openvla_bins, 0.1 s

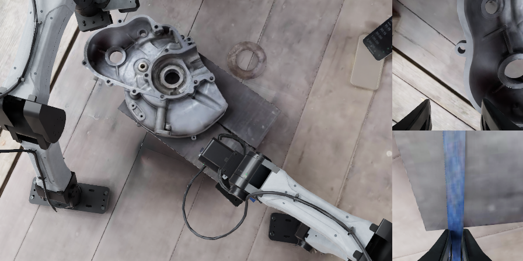R 97 124 952, -2 20 98, 69 -70 15, 11. L -217 -262 906, 3 -2 100, 26 96 1, 43. Camera 1066, 0 -15 -99

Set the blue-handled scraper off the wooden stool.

129 126 123 128 128 129 18 128 128 128 128 128 128 110
